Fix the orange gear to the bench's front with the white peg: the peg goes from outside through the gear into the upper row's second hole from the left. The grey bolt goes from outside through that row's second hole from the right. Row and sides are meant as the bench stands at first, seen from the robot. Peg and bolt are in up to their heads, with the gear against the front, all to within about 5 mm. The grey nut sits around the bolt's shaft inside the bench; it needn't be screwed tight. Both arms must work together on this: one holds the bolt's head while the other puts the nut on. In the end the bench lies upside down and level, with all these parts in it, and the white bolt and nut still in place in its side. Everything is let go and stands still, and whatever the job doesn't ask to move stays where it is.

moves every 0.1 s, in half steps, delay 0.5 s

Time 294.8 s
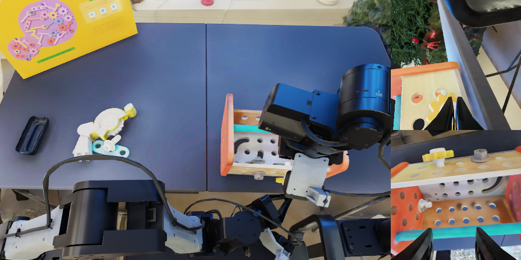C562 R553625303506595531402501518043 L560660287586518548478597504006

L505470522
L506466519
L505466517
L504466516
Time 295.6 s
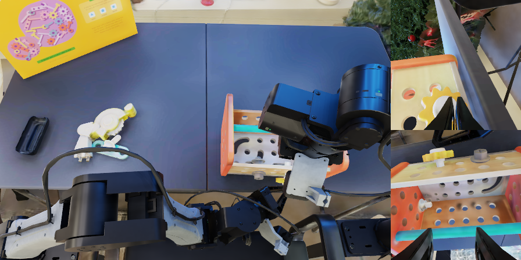C562 R553625303506595531402501518043 L559660292585520549476597503006

L505464511
L505468507
L503478503
L501492502
L500496504
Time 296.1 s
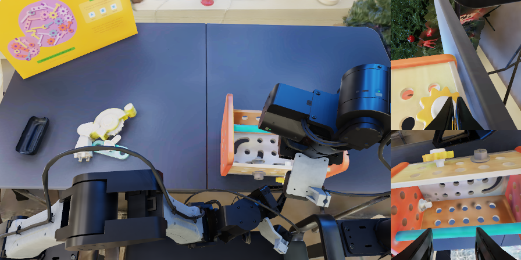C562 R553625303506595531402501518043 L560660293585520548475597503006

L500498504
L499498503
L499498503
L499498503
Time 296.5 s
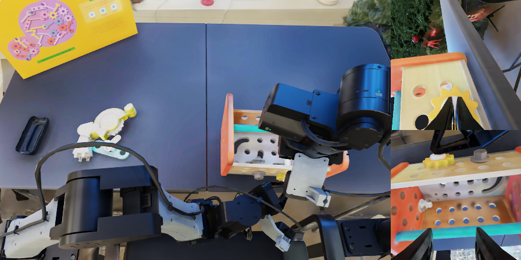C562 R553625303506595531402501518043 L560657293586518547477597504006

hold
L499502498
L500506496
L496508484
L494510474
L480498456
L464490446
L467494447
L457484440
L442480440
L443482441498500505500
L455488449
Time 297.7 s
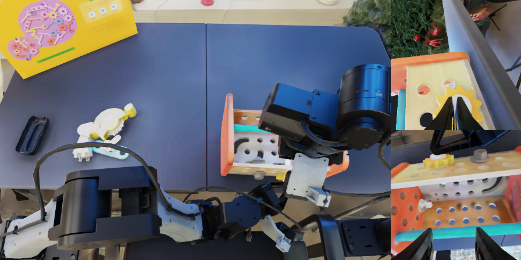C562 R553625303506595531402501518043 L559655292586517548478598504006

L468512470496498506500
L474534480498498510500
L480540484498500510500
L483540481498502510500
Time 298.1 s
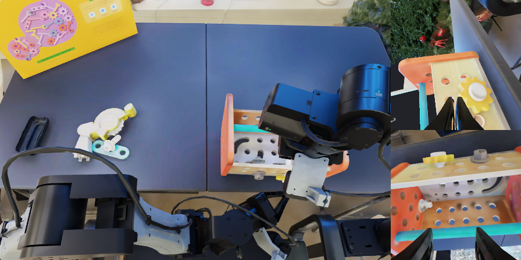C562 R553625303506595531402501518043 L553645283587515547480598505006

L485538480498502510500
L485536480497502508500
L489530485498502505500
L494520492
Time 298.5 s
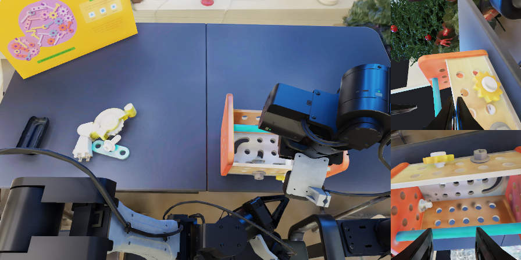C562 R553625303506595531402501518043 L551642281586514548481598505006

L497514497
L497512499
L499512498
L499510498
